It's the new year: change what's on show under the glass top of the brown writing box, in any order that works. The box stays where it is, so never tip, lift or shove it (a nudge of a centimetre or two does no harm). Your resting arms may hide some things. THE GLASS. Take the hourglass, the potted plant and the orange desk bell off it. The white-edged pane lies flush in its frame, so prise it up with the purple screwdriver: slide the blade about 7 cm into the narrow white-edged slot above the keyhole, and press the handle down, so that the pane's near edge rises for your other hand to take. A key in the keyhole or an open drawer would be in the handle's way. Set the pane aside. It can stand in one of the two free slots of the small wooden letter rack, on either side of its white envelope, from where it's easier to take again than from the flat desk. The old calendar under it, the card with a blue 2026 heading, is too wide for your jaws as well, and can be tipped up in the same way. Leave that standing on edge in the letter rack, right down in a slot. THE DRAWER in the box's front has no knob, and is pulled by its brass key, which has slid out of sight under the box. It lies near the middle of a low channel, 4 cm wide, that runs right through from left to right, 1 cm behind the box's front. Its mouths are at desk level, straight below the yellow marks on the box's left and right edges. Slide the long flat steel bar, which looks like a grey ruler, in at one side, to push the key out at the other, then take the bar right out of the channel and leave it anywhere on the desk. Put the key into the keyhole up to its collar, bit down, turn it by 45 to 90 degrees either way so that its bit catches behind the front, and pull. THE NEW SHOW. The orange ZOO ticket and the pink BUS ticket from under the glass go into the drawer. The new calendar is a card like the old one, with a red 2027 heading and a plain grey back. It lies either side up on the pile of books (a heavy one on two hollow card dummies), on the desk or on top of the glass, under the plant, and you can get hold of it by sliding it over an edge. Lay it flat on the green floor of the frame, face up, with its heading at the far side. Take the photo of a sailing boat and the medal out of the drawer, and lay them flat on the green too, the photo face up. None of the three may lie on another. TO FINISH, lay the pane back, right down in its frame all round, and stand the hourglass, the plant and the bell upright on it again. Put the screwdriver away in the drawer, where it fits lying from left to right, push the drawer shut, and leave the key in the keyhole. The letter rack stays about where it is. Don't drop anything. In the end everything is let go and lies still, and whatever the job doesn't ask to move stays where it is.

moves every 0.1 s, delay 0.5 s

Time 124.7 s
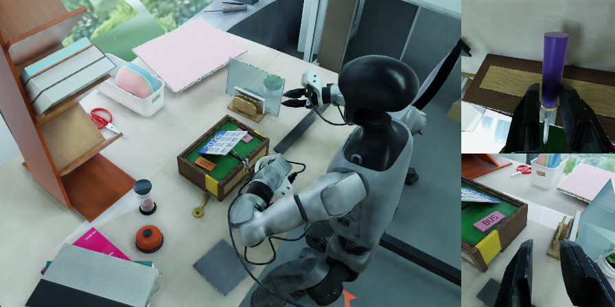C550 R542721476406528519514482597025e623713456 L519746433476580554430524433016e511701366

R481505484523475503500
R482505483523475503500
R483506481523475503500
R486506480520477502500
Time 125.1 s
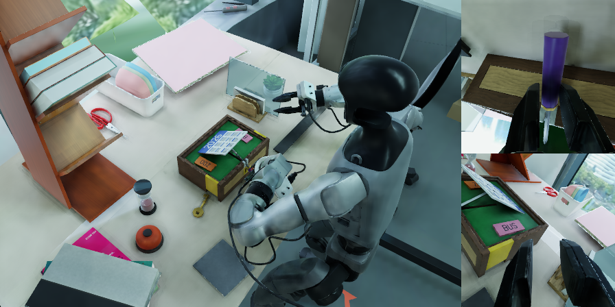C550 R535721471402521500491458590025e620713458 L519746433476580554430524433016e511701366

R488506481518479502500
R491506483514483501500
R493505486512486501500
R497503492507492501500
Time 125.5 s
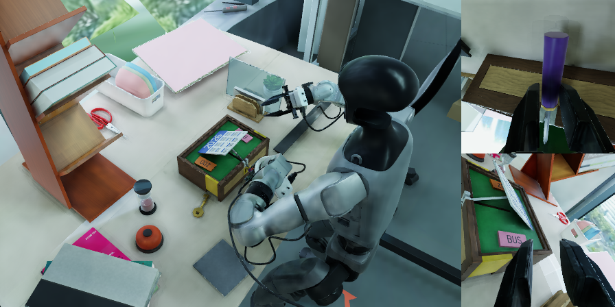C550 R526720467406519473467432565025e610713464 L519746433476580554430524433016e511701366

R499500496503497501500
hold
R500497499
R500498500
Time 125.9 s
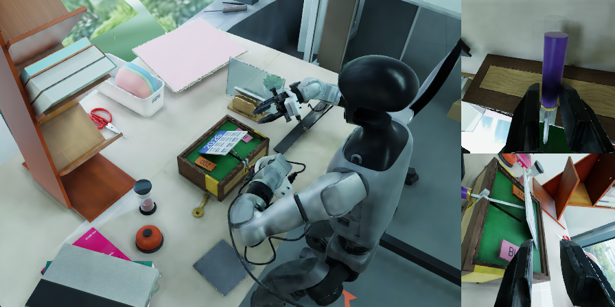C550 R522722463412524458458421544025e603712466 L519746433476580554430524433016e511701366

R500498500
R500498501
R500498500
hold
